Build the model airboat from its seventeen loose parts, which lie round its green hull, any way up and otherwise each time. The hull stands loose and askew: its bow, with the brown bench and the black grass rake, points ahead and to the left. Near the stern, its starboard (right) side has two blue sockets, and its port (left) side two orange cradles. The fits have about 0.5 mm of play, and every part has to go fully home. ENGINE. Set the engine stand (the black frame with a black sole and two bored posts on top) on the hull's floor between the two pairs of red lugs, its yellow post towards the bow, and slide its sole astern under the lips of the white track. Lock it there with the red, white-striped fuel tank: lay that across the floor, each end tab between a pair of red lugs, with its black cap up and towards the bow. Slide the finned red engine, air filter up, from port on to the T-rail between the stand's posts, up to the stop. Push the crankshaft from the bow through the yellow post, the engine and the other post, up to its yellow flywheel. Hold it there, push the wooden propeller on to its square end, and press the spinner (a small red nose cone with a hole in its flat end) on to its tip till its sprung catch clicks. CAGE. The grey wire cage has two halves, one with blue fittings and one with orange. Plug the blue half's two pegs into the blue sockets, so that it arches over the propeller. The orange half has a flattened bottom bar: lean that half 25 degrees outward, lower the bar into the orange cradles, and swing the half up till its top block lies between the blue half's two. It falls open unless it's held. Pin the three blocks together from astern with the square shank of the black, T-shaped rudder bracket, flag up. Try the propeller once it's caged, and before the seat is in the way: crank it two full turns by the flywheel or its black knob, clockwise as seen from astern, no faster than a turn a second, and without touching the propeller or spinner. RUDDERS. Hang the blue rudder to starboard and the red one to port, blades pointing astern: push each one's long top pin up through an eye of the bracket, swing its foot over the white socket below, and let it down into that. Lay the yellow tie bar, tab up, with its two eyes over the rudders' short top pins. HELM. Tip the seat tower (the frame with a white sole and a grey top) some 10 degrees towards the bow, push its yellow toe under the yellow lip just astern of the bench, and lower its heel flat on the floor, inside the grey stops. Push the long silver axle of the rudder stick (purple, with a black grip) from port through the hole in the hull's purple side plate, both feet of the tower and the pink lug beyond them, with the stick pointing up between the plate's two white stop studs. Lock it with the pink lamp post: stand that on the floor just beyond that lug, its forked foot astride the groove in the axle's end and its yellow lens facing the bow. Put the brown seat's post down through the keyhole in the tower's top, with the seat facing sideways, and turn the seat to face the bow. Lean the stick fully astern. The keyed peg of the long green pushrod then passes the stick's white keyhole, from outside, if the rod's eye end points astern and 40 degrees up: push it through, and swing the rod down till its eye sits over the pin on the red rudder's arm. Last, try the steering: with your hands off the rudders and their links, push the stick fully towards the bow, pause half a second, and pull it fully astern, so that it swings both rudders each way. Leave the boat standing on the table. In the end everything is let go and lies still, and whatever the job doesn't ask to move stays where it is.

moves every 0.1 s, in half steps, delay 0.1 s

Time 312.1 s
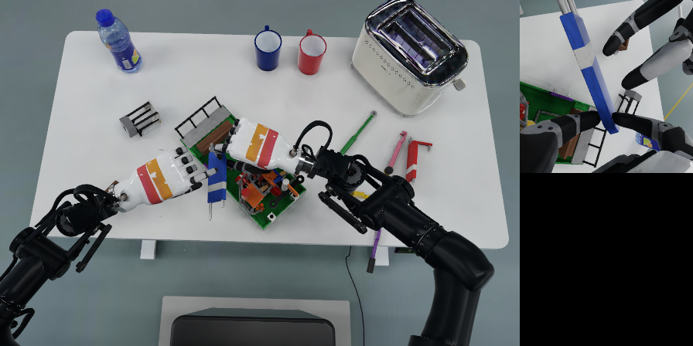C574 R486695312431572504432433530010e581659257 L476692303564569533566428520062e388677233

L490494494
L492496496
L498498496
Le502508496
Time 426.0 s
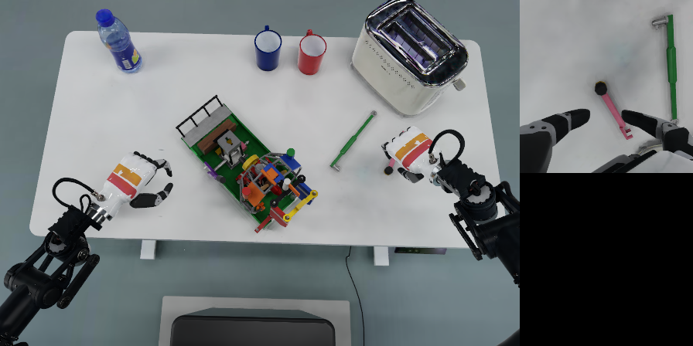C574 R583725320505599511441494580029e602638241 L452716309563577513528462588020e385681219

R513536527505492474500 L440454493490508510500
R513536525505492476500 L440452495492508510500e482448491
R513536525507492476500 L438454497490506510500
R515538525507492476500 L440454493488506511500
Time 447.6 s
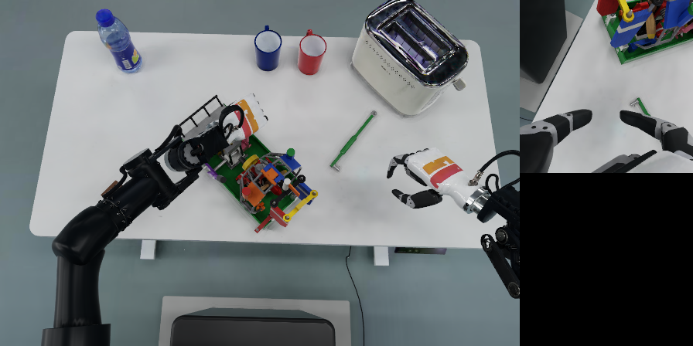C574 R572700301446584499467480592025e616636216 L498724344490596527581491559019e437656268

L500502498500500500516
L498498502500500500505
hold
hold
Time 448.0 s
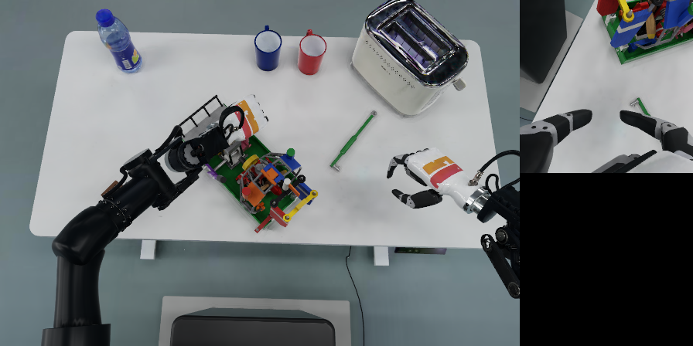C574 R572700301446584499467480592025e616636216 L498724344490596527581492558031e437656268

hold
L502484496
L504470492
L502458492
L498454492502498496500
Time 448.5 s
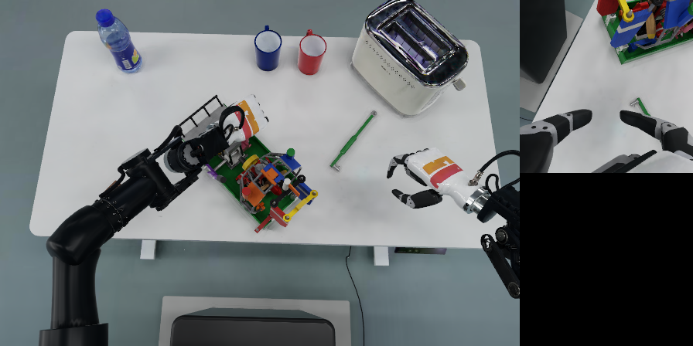C574 R572700301446584499467480592025e616636216 L498721342490596526581492558031e433653268

L471462485501488484500
L449472480501480474500
L431480477501474472491
L429488475501474472491
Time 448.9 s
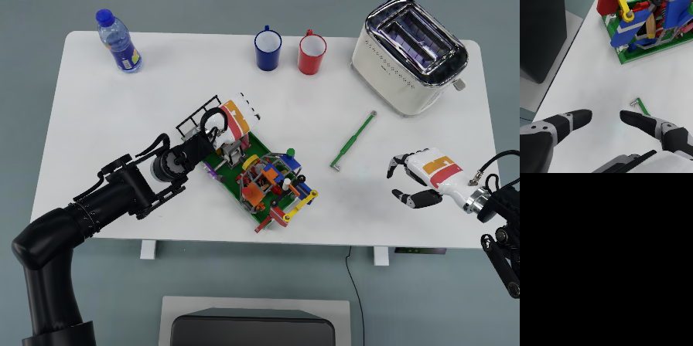C574 R572700301446584499467480592025e616636216 L491714338502596528571479567031e422650265

L431494475501476470500e414520466
L429500475499476470500e420526463
L425514473497474472500
L429514473499474472500
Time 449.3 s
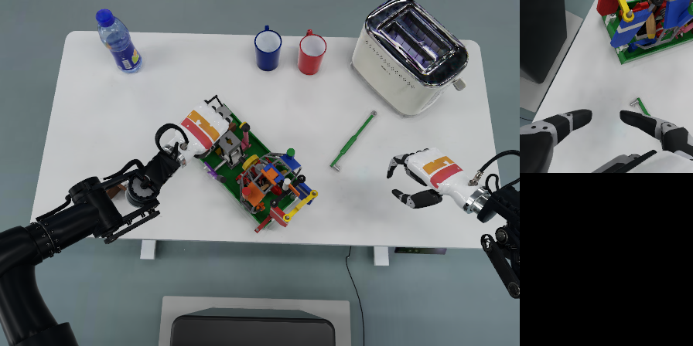C574 R572700301446584499467480592025e616636216 L480712334516594530556467576028e409653260

L433516473499476472500
L433520473499476472500
L433522475499474472500
L433524473499476472500
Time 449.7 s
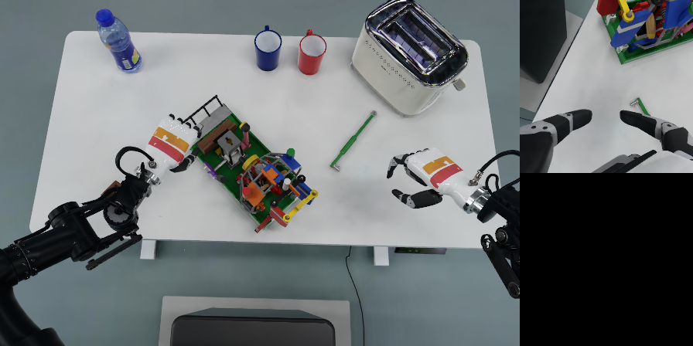C574 R572700301446584499467480592025e616636216 L466714329531588535531456584027e398658251

L435524471499476472500e456550446
L433524471499476472500e457554442
L426546463495474472500
L430538467497474472500
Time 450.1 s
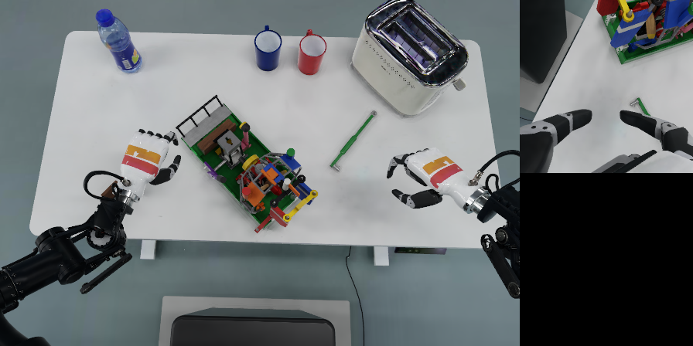C574 R572700301446584499467480592025e616636216 L453717324543580543507450586027e390667241

L437528469499476472500
L435528469499476472500e474572411
L430550457493476472500
L434564451489476472500
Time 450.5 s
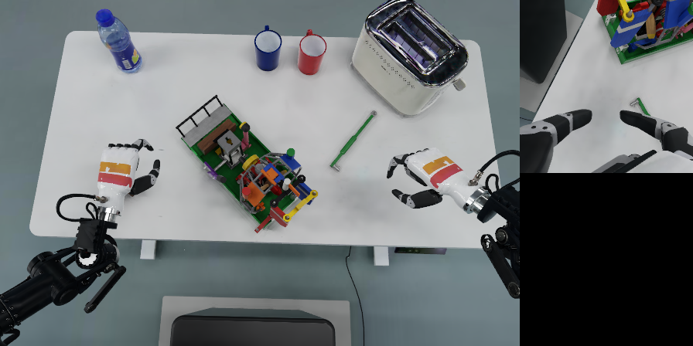C574 R572700301446584499467480592025e616636216 L440717321551568553481448583027e387677228

L440556455491478470500
L442554456493478470500
L442554458495476470500
L444554460495476468500
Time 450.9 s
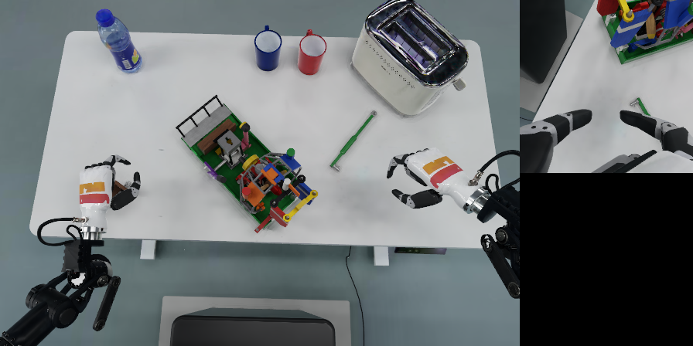C574 R572700301446584499467480592025e616636216 L427723315554557562458455579027e388689212

L446556460495476468500
L446554464497476470500
L471540475497486482500
L473536479497488484500
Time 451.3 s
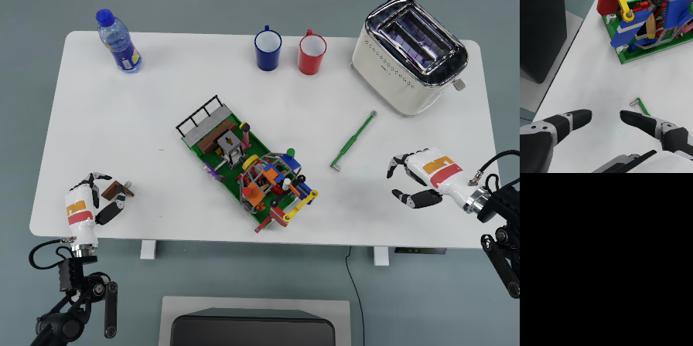C574 R572700301446584499467480592025e616636216 L416732309555548569440465572027e394698200

L465532484499486480500e542536464
L465538482499486480500e548540462
L489534482497492486500
L489524486498492490500
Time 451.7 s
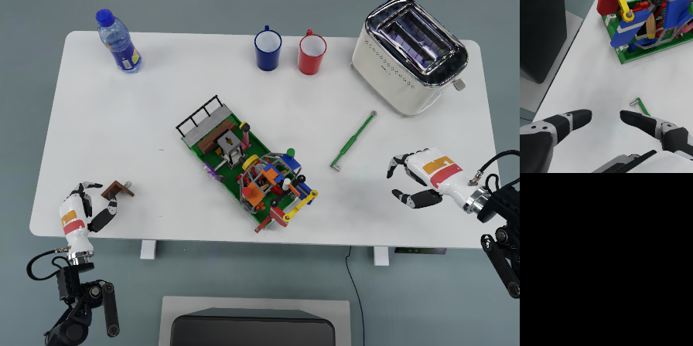C574 R572700301446584499467480592025e616636216 L410737306554542573431472567027e400703195

L484516491500492490500
L482518491500492490500e541526480
L486516493500494492500e547528480
L500524490498496490500
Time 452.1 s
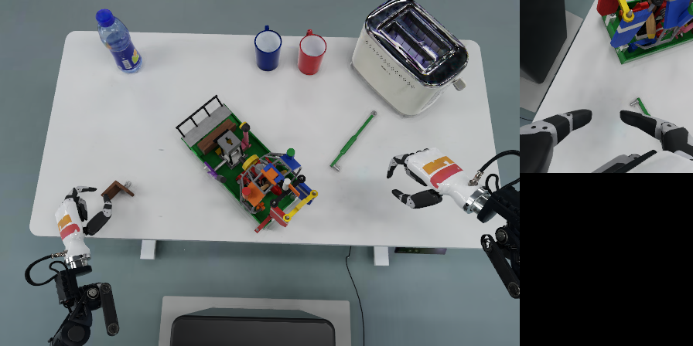C574 R572700301446584499467480592025e616636216 L406739305552539576426476563027e405705193

L496516492500496492500
L492508494500496494500
L492510494500496496500e534518491
L492510496500496496500e540520490
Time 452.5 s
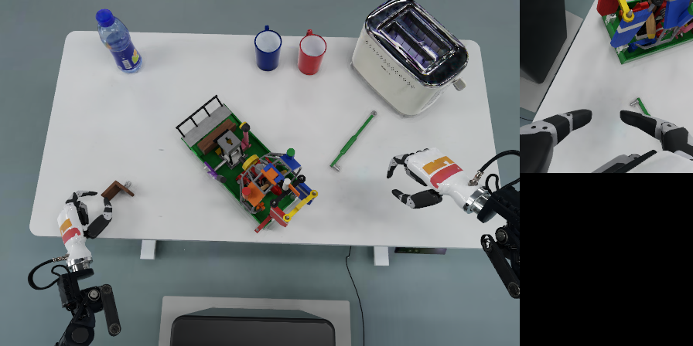C574 R572700301446584499467480592025e616636216 L404740304551537577424477561027e409708191

L504516494500496492500
L502508496
hold
hold
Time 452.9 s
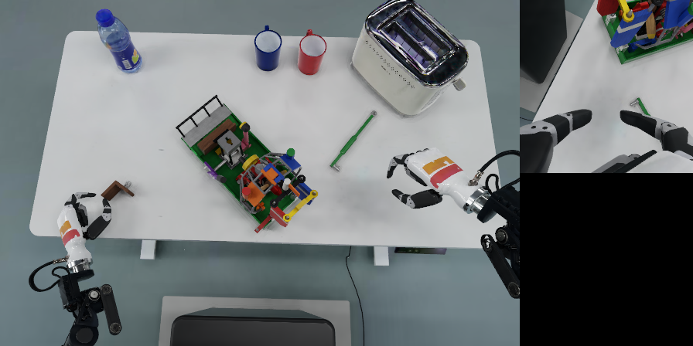C574 R572700301446584499467480592025e616636216 L404742304552536578423480560027e413710191

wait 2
L507510514
L515518525
L521516533
L519514531
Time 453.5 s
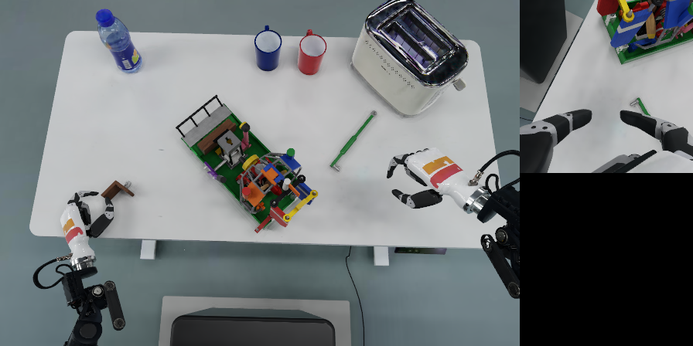C574 R572700301446584499467480592025e616636216 L405745306551536578422480560027e414711193

L513506519
L508500510e514506507
L504498504500500500475e510504502
L504500504500500500475
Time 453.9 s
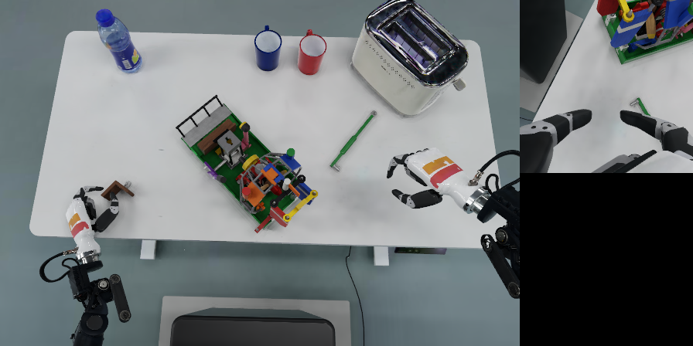C574 R572700301446584499467480592025e616636216 L407746309551536578422480560008e416713197

L504498502
L504498502500500500495
L500498502500500500495
L500486502
